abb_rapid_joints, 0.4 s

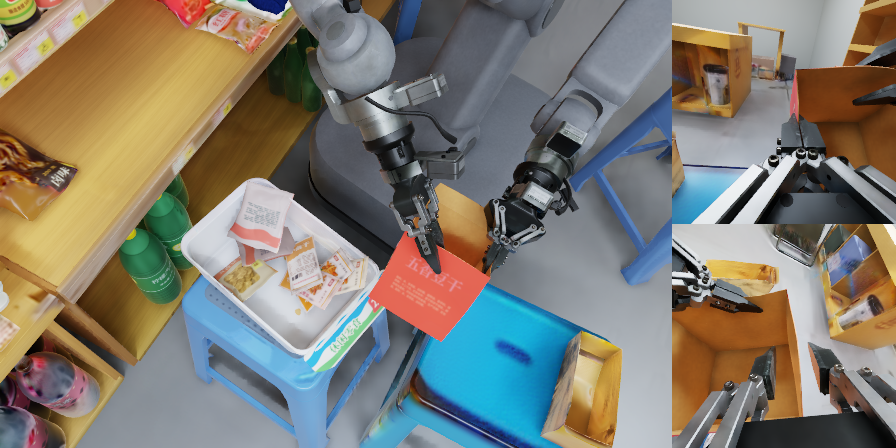R joints -35 84 -26 92 -34 -21 -45, 405 277 254, 26 74 -62, 80 20 57, 36. L joints 101 -72 -29 -100 -23 -31 -8, 368 337 219, 99 14 -8, 15 -98 13, 2. Camera 762 372 960, -38 -30 -88, -64 77 2
T_ROB_R: MoveAbsJ [-35.1,83.6,-25.9,91.6,-34.1,-20.5,-45.5], vmax, fine, tool0;
T_ROB_R: g_MoveTo 35.5;
T_ROB_L: MoveAbsJ [101.3,-72.3,-29.0,-99.6,-22.9,-30.7,-7.7], vmax, fine, tool0;
T_ROB_L: g_MoveTo 1.8;

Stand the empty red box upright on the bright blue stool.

T_ROB_R: MoveAbsJ [-36.3,76.5,-25.4,102.0,-31.5,-26.5,-46.7], vmax, fine, tool0;
T_ROB_R: g_MoveTo 35.6;
T_ROB_L: g_MoveTo 0.0;
